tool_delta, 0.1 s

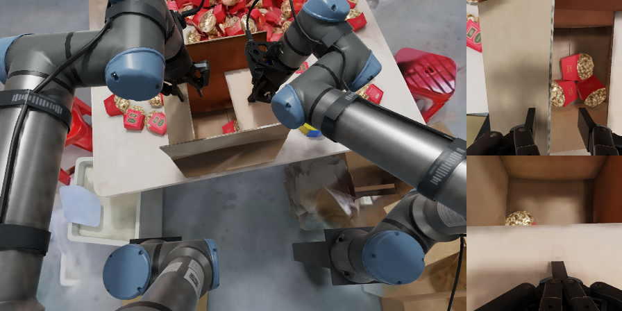R 46 649 395, -42 90 -9, -23 -1 97, 0. L -114 573 362, 13 99 2, 97 -13 19, 43. Camera 879, -1 94 33, 100 1 0

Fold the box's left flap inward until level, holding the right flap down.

R499499502501499500501 L500511512497500500501
